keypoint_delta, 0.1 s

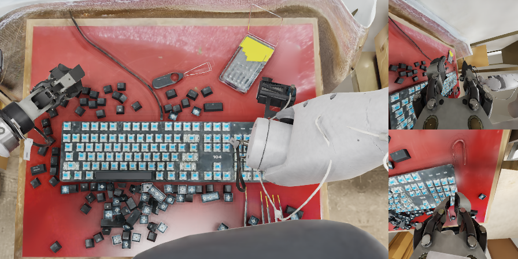R 146 946 175, 5 98 18, 98 -1 -21, 8. L -215 827 292, 68 20 70, 40 -91 -13, 35. Camera 1005, 0 97 22, 100 0 0

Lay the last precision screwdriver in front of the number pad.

R476502578513500500502500493 L500500500502496499498504501
